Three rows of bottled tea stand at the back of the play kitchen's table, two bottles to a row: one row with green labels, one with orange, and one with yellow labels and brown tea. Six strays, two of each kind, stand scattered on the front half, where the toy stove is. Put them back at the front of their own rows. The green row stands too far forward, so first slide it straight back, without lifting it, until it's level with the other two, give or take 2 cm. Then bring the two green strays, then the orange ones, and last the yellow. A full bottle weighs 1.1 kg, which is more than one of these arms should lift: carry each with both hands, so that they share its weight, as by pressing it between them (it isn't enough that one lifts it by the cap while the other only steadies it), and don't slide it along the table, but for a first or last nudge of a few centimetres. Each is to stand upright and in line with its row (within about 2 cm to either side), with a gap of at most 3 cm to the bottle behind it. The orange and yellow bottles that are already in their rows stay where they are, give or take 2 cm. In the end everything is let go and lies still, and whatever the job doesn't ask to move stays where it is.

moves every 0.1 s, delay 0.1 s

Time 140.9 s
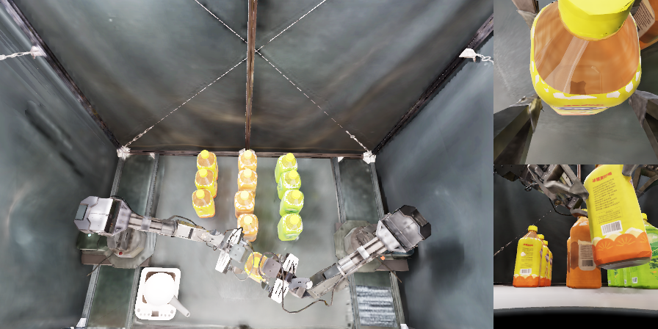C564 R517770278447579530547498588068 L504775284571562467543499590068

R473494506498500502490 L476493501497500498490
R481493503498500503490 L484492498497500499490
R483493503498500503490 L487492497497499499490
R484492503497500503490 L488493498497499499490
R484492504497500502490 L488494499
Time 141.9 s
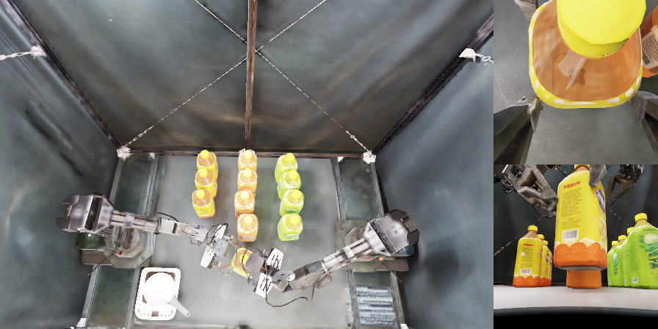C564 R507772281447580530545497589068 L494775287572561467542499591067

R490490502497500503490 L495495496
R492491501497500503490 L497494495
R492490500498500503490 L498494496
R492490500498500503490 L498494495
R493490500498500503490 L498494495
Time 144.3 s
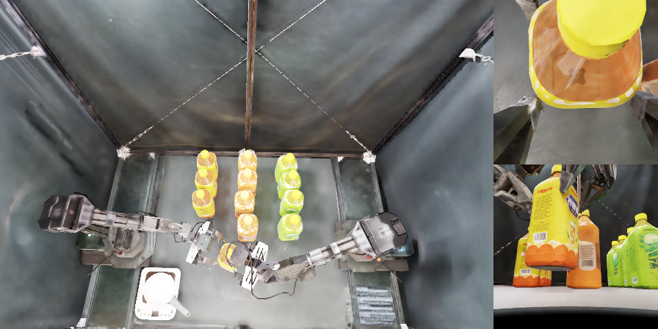C564 R493771286445580526540498592068 L480774291576558470537500593067

R464499522499495502490 L469504516499494499490
R465499524499494502490 L470505518500493498490
R465499526498493502490 L470505520499492498490
R470498523498494502490 L476505517499493499490
R475498523498494503490 L480505518499493499490
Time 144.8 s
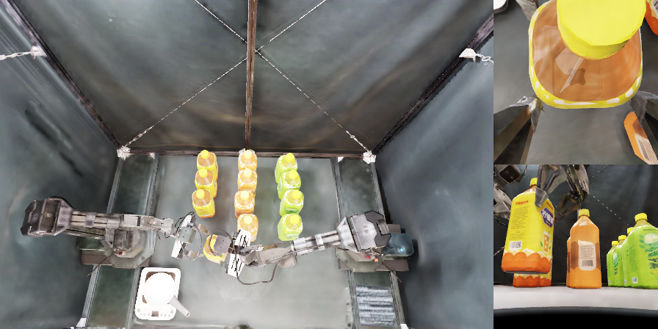C564 R479773296443580520529497596068 L465776300580556479526499597067

R476498523498493503490 L482505518499492499490
R477499529498491503490 L483505522499490499490
R479498530497490504490 L485505523499490499490
R485497520497494504490 L491504516499493499490
R487496517497495504490 L494503513499494500490
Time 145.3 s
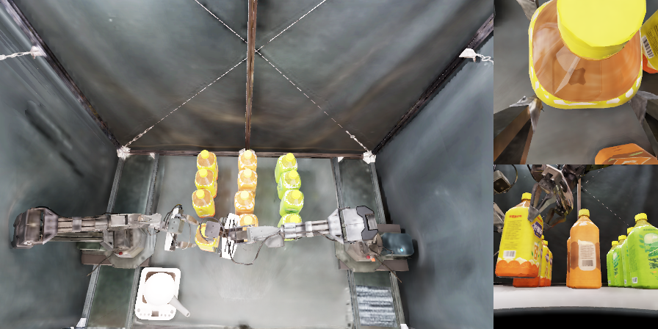C564 R473774307441580512516497599068 L458777309584553490513499599067

R489496514497495504490 L496503511498495500490
R489495515497496504490 L497503513499495500490
R491495508497498504490 L499502507
R492494505496499504490 L499502504499498501490
R491493505496499504490 L500502503498498501490
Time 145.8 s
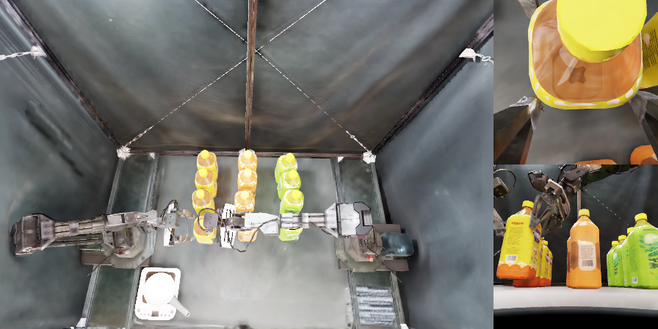C564 R470775314440580507507497600068 L456778315585552497504499600067

R491493505497498504490 L500502504499498501490
R492492504497499504490 L500502504
R492492504497499504490 L500502504499499501490
R492492504496499504490 L500502503499499500490
R492492503496499504490 L501502503499499500490
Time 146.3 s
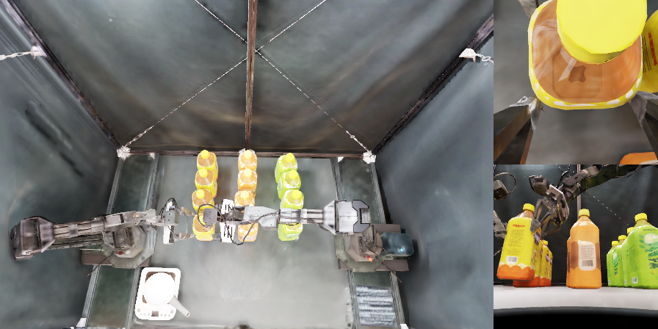C564 R469775318439579504502497600068 L455778318585552501499499600067

R493492500496500504490 L501502501
R494492497496501503490 L502501498
R494492495497502503490 L502502497
R494492495497502503490 L503502497
R494492495496502503490 L503502496
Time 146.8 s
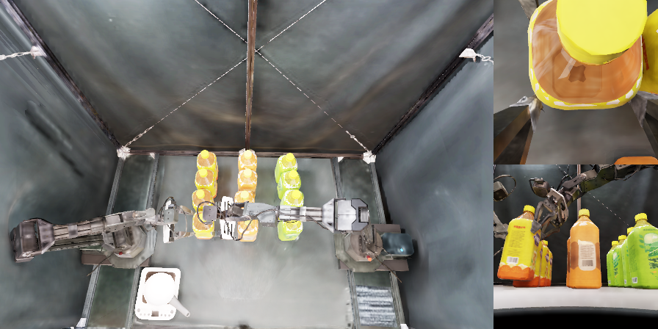C564 R469775320439579503500497600068 L454778319586551503497499600067

R494492494496502503490 L503502496
R494492494496502504490 L503502496
R494492494496502504490 L503502496
R494492495496502504490 L503502496
R494492494496502504490 L503502496
R494492494496502504490 L503502496
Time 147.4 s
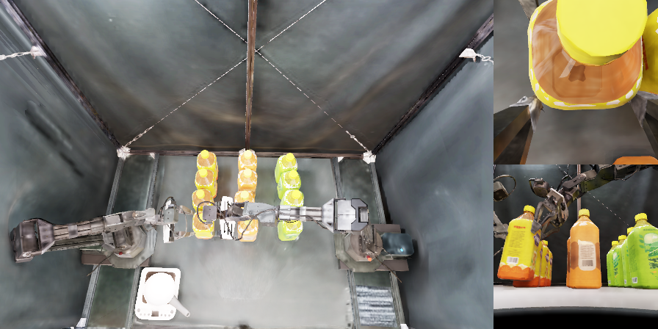C564 R469775320439579502500497600068 L454778319586551503497499600067

R494492494496502504490 L503502496
R494492494496502504490 L503502496
R494492494496503504490 L503502496
R494492494496503504490 L503502496
R496491497498501502490 L504502498499501501490
R499491499500500500490 L504502499500500500490
R499493498 L505504499
R498496496 L504508497
R497501494497501502490 L504512495497502502490
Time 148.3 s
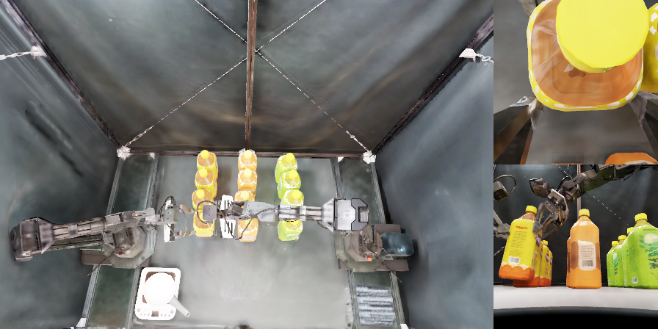C564 R470775322441581504499494600068 L455777321587549506495496600067

R496505493497501503490 L503515494497502502490
R496507492497501503490 L503515494497502502490
R495508492497501504490 L503515493496502502490
R496507490496501503490 L503514492496503502490
R496505490496502503490 L503511492496503501490
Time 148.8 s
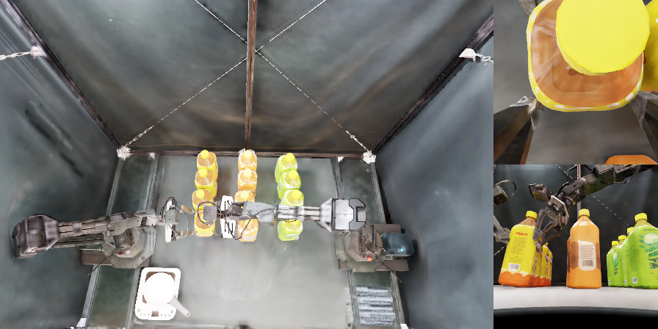C564 R470780322441581504498494600068 L455782321586550507494496600067

R496502490496502503490 L503507492496503501490
R496500490496502503490 L503506492497503502490
R497498490496502503514 L501504492497503502514
R498496490496502503500 L500503492497502502500
R499496490497501502500 L501503492497503502500
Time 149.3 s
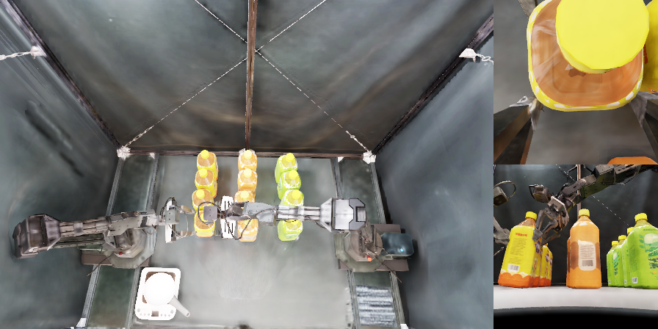C564 R469780322440580504499495600068 L455781321587549507494498600069

R501497491 L501505493499504502500
R502497491 L500507494499504503500
R503497492497501501500 L499507494499503503500
R506497493497501501500 L496508494499503503500
R509496493 L493509495499502503500
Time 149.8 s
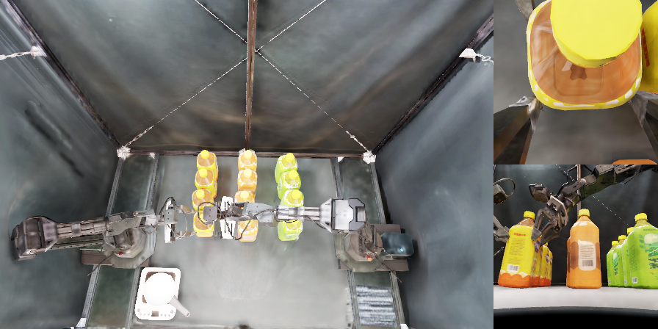C564 R469780322439579504499495600068 L455779320588548506495498600069

R511491492 L491506495498502504500
R510485492 L489506496498502505500
R508478489 L491501496499502506500
R507472488 L493495497500502506500
R507475486 L494492496504504504500
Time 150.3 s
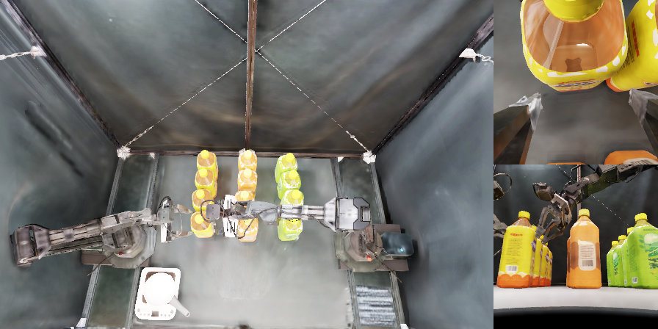C564 R472776323440580504500495600068 L452774319588547505494501600069

R505476484 L493492495507505502500
R506474479498500501500 L492490492508506501500
R507472474498499500500 L491487490508506501500
R510470467 L493485486506507504500
R513468465 L495487484505508507500
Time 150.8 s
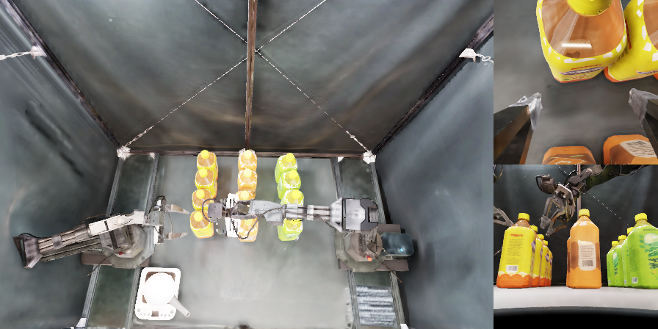C564 R475769320441581505502495600068 L449763315591542503501491600069

R518470463498499501500 L498489482503509510500
R522475463 L500491481501508512500
R525479463 L501493481499506514500
R526480463 L503494480499505515500
R527481463497499500500 L505496481499502515500
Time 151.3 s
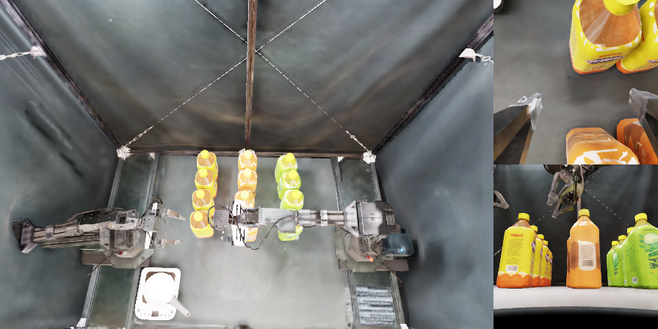C564 R482758311440580506502495600068 L447753306586551493512494599069

R527482464497499500500 L507497481500501515500
R528483465497499501500 L508496482501499513500
R527485466497499501500 L509498484502497511500
R521490472497498500500 L508502490504498508500
R518493475497498500500 L509503491504497506500
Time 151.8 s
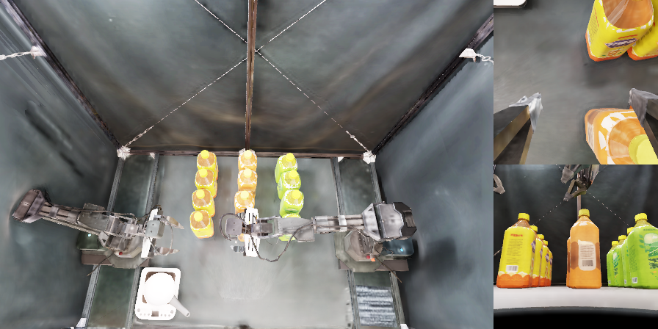C564 R491750302438578505503496600068 L448747297579560491511501599069

R518495476497498500500 L509503492503494506500
R518494476497498500500 L509503489503496505500
R516495476497498500500 L508504491504497504500
R514497479497499500500 L508505495505496503500
R512499481497499500500 L508506495505497503500
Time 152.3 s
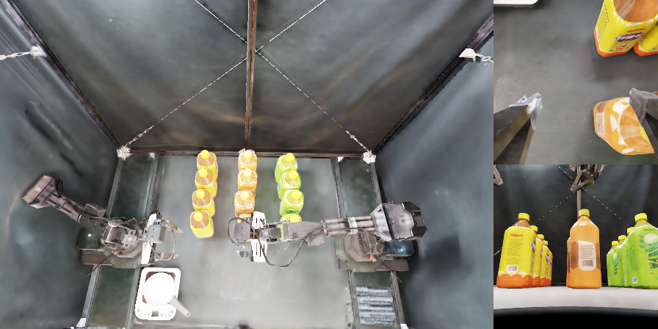C564 R495746298436577504504497600068 L449744294579562496502504600069

R512500481497498499500 L508506494505497503500
R512500482497498499500 L509506495504497503500
R512501482497498499500 L508506494504497502500
R511502482497498499500 L508506494504497502500
R509503484498498499500 L507508495505499502500
